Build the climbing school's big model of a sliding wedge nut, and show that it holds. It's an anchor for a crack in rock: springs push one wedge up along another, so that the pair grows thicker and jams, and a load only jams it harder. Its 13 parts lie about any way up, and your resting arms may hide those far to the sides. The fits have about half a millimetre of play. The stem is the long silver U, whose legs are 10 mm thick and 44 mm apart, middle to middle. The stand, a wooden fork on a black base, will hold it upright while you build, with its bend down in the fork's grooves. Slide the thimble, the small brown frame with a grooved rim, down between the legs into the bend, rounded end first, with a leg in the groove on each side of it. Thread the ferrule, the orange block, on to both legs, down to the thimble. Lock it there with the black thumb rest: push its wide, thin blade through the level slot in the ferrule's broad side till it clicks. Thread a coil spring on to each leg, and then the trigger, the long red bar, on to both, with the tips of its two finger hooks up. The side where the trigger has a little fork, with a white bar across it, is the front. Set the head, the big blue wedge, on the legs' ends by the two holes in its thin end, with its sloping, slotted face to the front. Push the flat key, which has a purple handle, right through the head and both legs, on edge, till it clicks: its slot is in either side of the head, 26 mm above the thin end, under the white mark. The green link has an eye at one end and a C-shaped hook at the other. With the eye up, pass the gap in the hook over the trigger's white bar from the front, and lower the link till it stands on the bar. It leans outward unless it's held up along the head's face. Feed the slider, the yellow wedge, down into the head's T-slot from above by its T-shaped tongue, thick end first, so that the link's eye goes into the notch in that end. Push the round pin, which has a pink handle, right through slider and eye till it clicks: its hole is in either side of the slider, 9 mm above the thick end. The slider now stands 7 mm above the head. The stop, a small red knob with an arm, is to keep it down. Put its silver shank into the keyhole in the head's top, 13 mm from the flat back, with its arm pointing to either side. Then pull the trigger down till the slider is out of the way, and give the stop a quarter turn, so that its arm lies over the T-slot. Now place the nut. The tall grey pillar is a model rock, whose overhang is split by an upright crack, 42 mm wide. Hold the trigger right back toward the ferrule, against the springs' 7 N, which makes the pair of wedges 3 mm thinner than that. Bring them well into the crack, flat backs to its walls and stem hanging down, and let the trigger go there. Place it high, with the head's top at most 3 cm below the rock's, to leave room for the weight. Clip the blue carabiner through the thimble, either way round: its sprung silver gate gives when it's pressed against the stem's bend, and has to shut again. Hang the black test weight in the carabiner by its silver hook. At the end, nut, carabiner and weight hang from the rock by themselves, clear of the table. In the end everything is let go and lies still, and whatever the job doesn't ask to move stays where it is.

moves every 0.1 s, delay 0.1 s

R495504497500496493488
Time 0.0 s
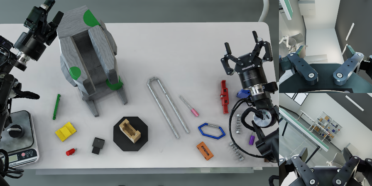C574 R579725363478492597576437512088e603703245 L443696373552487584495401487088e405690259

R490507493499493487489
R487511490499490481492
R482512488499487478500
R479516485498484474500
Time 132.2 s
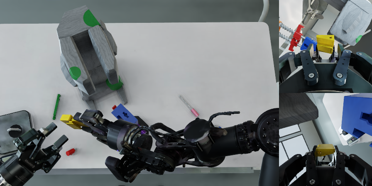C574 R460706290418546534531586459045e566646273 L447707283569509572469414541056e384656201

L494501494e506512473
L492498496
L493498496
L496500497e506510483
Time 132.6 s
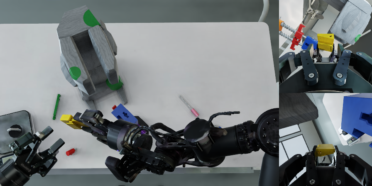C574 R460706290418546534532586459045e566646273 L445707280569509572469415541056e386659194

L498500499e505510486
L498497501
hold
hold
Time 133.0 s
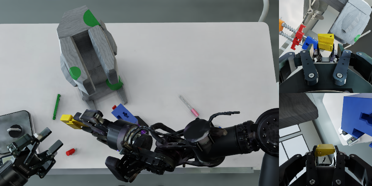C574 R460706290418546534532586459045e566646273 L445707280569510572468415542056e387661190

hold
L500499501500500499500e500503500
L501497502501500496500e500507499
L502494504502499492500e500514498
L504489506503499489500e500521498
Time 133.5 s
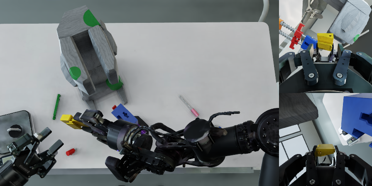C574 R460706290418546534532586459045e566646273 L445707281569506572464416541056e387664190

L507485507504499485500e501527499
L511483508505501482500e501533502
L516479509505503480500e501537507
L521476509506505479500e502539512
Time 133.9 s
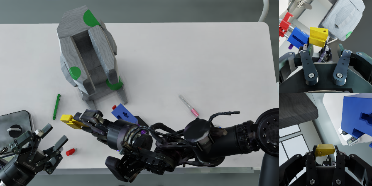C574 R460706290418546534532586459045e566646273 L450701283569486571445426538056e387676192

L525475507507508478500e503540518
L527473505507510478500e504539523
L529472503506511480500e505535526
L530473501506512482500e505530528
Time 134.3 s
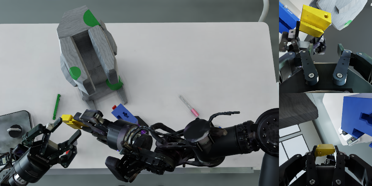C574 R460706290418546534532586459045e566646273 L461691285569460560430442542056e388690199

L528476498505513484500e505526529
L524479497504512487500e505520527
L519484497504509491500e504514521
R499499498 L511490499502505495500e503509514
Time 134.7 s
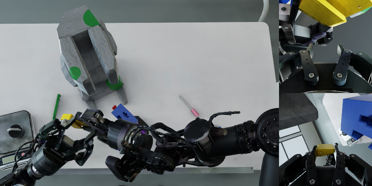C574 R460707290418547534532586459045e566646273 L470683283569444546428453550056e390698208

R499499498 L504496500501502498500e501503506
L502499500
hold
hold
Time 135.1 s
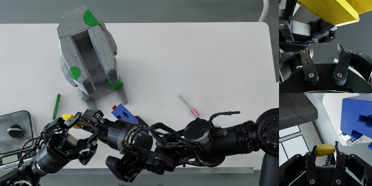C574 R460707290418547534532586459045e566646273 L471681283569442545428453551056e391699210

hold
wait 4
L501501500499500500526
L501501500499500500526
L501502500500500500518
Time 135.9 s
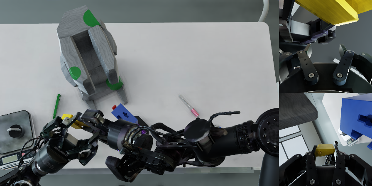C574 R460707290418547534532585459045e566646273 L471682283568443545428454551079e391699210

hold
hold
hold
hold
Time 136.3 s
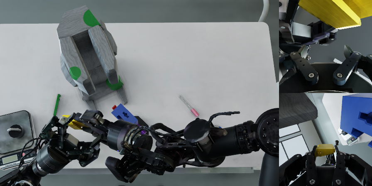C574 R460706290418547534532585459045e566646273 L471682283568442545428454551082e390698210

L497498496498500502500
L493496492497500504500
L490495491496501505500
L490497494496501505500
L491497495497500504500
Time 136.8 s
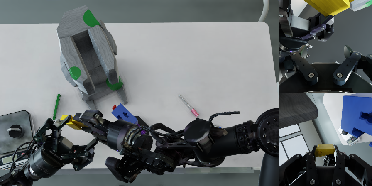C574 R460706290418546534532586459045e566646273 L468680281572449547431452554082e387691208

L495498496e498490492
L496498497499501502500e499493492
L495497497499501502500
L494497496498500502500
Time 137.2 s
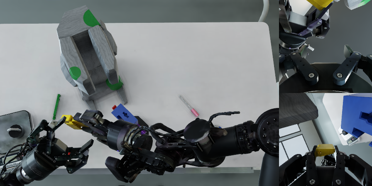C574 R460706290418546534532586459045e566646273 L466680280574452548432450555082e385685206

L494498496498500502500
L494498496498500502500
L497498498
hold
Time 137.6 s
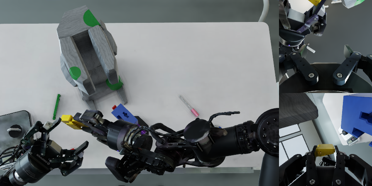C574 R460706290418546534532586459045e566646273 L464679279575456550434450555082e383680205

hold
hold
R502490502494501504490
R503481503489502508490
R507469507484503513490
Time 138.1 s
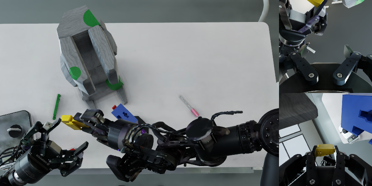C574 R460703290416544531527584452045e570646273 L464679279575456549434450556082e383679205

R511466507481502515490e531497494
R518459509479502519490e539499490
R524455510478502521490
R530454509476502523490 Le502504496
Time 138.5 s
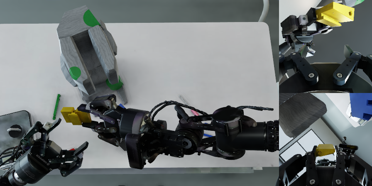C574 R466687291407529521505570428045e584647269 L464679279575456549433450556082e383680205

R533456507476501524490 Le502505495
R534461505477500524490 L506504504502499496500
R534465504477500524490 L513506509505498493500
R531472503476500523490 L517504512507500490500
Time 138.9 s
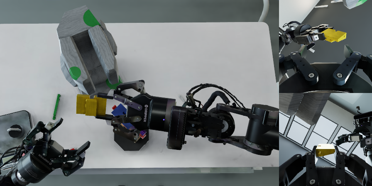C574 R479669293401501515486540409045e599654264 L466681280572451549431451554082e386687205

R528477503475500523490 L517501513508503490500
R524485503474500522490 L516494512505502494500
R520491504473500521490 L515488511502500498500
R514499504472499519490 L509491505
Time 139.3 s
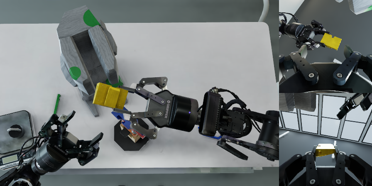C574 R489661294405475520479498402045e606663260 L473679285569443545428454552082e392701210

R510504504471498517490 L503496501
R503511501471497515490e500538496
R499514498471496514490e498541496
R494518494471495513490
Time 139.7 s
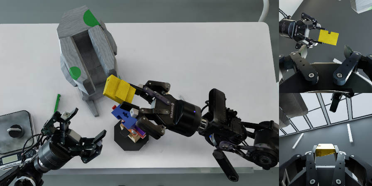C574 R491665296411465530488455412045e606675258 L473678285568442544428454552082e392702211

R490518491474494511490
R487516487478493508490 Le504505497
R486514486480493507490 Le504505497
R486511484483493506490e491525496
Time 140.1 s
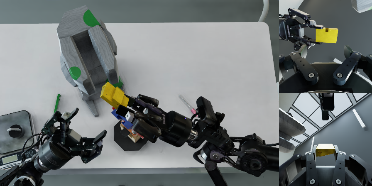C574 R487672293413465535501428431045e603686258 L474678285569442544428454552082e393702210

R486510482486493505490e491524495
R492504490492496503490
R497501496497498501490
hold
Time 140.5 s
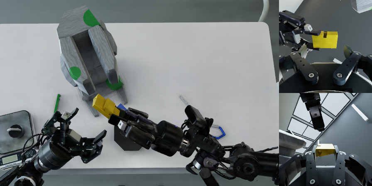C574 R483675288412466534508420441045e600691257 L474678285569442544428454552082e393703210

hold
R501498499
R501498499
hold
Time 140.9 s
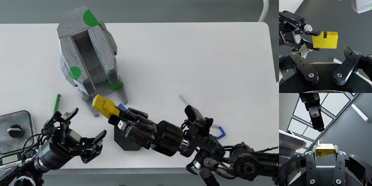C574 R483674288412466534509420441045e600691257 L474678285569442544428454552082e393703210

hold
hold
L505497503
L509494506500499499500
L512490505
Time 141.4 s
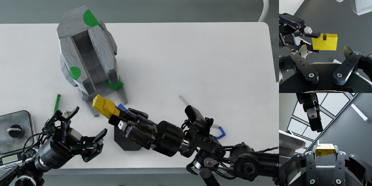C574 R483674288412465534509420441045e601691257 L475678287568443545427454551082e394704211

L512490505
L511489505
L511489504
L509491503
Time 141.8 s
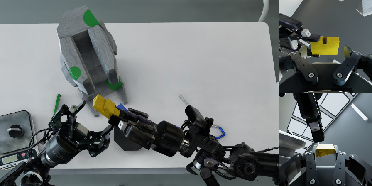C574 R483674288412465534509420441045e601691257 L479675289568442545427455551082e395706214

L507493502
L505495501500500500460
L503496500500500500460
L502497499500500499460
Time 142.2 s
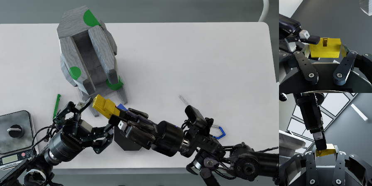C574 R483674288413465534509420441045e601691257 L481673290568442546427454551066e396707216

L500497499501500499460e503503498
L500498499501500499460
L500498499500501499460
L500498499
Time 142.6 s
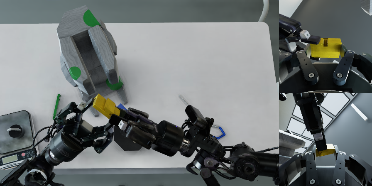C574 R483674288413465534509420441045e601691257 L481673290567442546427455551066e397708215

L500498499
L500498499
L500498499
R499501500500500500514 L500498499
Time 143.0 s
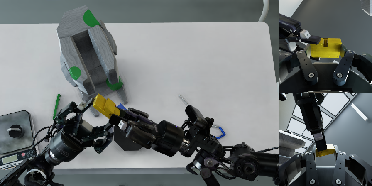C574 R483674288413465534509420441045e601691257 L481673290568442546427455551066e396707215

R499501500500500500514 L500498499
R499501500500500500512
L500502501
L500502501
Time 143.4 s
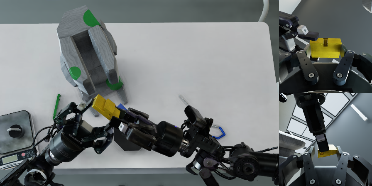C574 R483674288413465534509420441057e601691256 L481672290567441545427456552066e397707215

L500502501
hold
R513505496
R524509492
R535519491500501497500
R540525492501501495500
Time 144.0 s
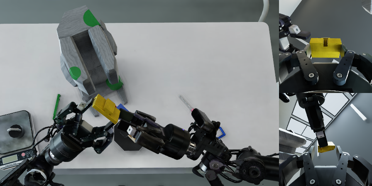C574 R491677285412465534509420440057e607689251 L481672290567441545427455552066e396707215

R541540503502504487500 L501512499494502499490
R539551513502506481500 L502524497487504498490
R539555519503506477479 L503533495479505497490
R539555520503506475479 L504534494476505496490
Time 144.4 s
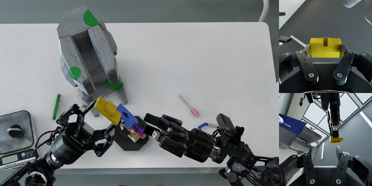C574 R506696288409485538487423438051e617681242 L481680289568448552428467561066e395706213

R539554521502506474486 L505532494475504497490
R538554520501505474500 L504529495475502498490
R537554520500504474500 L503525494478501499490
R536555519499504474500 L502524494480500499490
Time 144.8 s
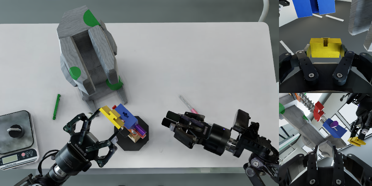C574 R521719295412519544456434439037e621674238 L483692288568466565429492570066e393702209

R534555518498503474500 L502522496487499499490
R532556516498502474500 L503521498492500500490
R531557514498500474500 L502512500496500500490
R530557511496499474500 L501504500e503503496
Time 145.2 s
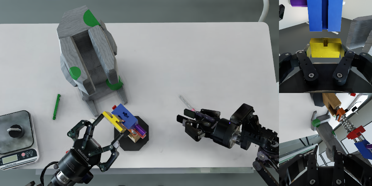C574 R535743301427552545432454443037e619672240 L484700287568475569429501570066e392701207

R531556511496498474500
R531554510497496473500
R531550509497495474500
R529544509498495475500
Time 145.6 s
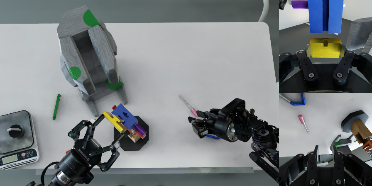C574 R549766305451578538422479441037e615675248 L484700287568475569429502570066e393701206

R527538510498495477500
R524533509498495480500
R511529510499496488500
R498527510500498495500e480514516
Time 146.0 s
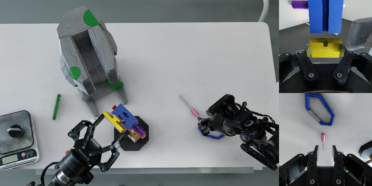C574 R559780309472590533422499437037e609678255 L484700287568475569429502570066e393701206

R495516505
R497505501
hold
hold
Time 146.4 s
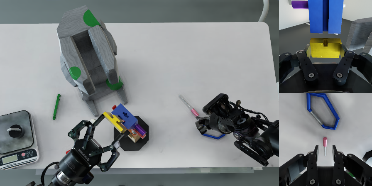C574 R558785310473590533423500437037e605681258 L484700287568475569429502570066e393702206

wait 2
L500502499
L501504499501501500490
L501506499
L502506501
L502505501
L502505501
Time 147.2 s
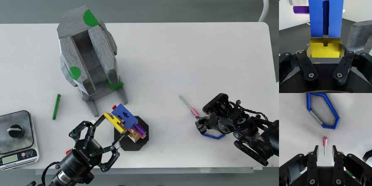C574 R558785310473590533423500437037e605681258 L484703287568475569429501571066e394703206

L502506501
L502505501
L502504501
L502505501
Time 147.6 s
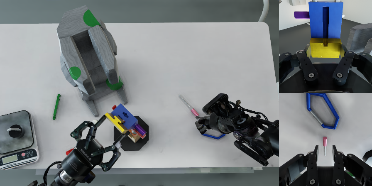C574 R558785310473590533423500437037e605681258 L485705288568475569429501571066e395704206

L502505501
L502506501
L502506501
L502505501
